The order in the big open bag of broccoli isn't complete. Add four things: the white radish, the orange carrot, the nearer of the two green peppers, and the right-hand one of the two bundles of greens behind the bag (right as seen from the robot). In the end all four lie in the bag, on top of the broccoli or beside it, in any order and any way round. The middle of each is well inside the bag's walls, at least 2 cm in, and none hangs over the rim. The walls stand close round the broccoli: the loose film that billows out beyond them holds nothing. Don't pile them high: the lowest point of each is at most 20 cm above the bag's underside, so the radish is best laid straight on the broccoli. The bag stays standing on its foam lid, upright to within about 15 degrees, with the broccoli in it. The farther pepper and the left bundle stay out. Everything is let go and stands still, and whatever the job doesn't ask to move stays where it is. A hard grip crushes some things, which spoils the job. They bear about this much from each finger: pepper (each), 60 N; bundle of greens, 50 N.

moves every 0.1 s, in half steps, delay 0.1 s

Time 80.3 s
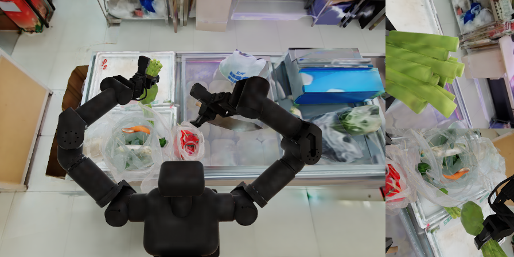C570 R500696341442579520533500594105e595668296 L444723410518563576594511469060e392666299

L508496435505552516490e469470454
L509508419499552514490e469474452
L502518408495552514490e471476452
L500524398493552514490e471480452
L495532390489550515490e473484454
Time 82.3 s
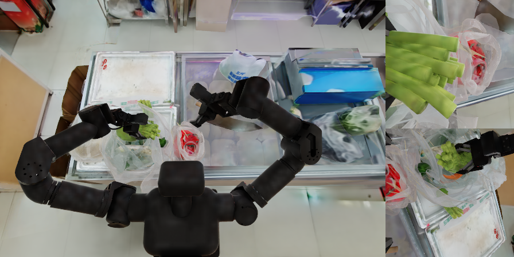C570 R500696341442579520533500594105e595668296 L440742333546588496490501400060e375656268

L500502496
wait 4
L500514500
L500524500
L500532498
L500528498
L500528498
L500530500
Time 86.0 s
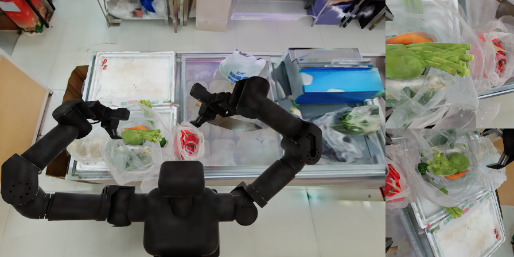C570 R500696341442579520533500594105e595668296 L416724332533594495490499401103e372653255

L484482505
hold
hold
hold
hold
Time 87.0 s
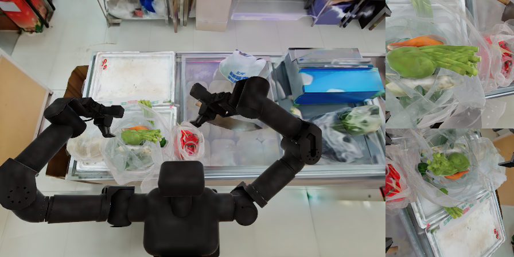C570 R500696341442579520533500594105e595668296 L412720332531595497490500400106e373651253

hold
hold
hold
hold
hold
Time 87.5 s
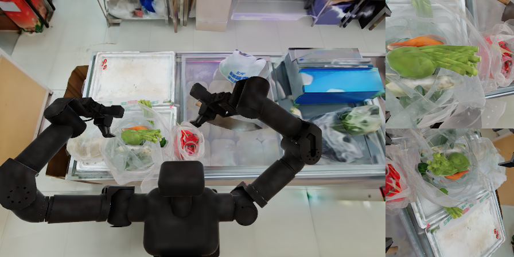C570 R500696341442579520533500594105e595668296 L412720332531595497490500400106e373651253

done
